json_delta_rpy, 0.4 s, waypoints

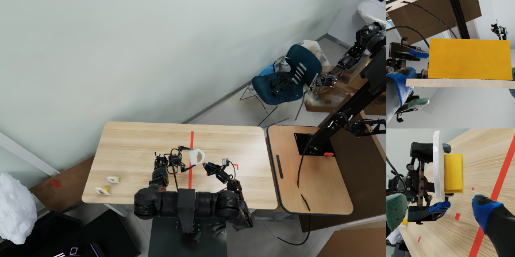R 302 -101 168, 66 74 -14, 40 -50 -77, 61. L 352 -24 140, 23 -97 -11, 92 18 34, 88. Camera -179 -13 1290, 54 0 -84, 3 -100 2

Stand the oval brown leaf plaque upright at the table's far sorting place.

{"right": {"position": {"x": 9.2, "y": 11.8, "z": 0.5}, "rotation": {"roll": 0.1, "pitch": 0.1, "yaw": -0.1}, "grip": 0.48}, "left": {"position": {"x": -0.4, "y": 0.4, "z": -0.1}, "rotation": {"roll": 0.0, "pitch": 0.1, "yaw": -0.3}, "grip": 0.50}}
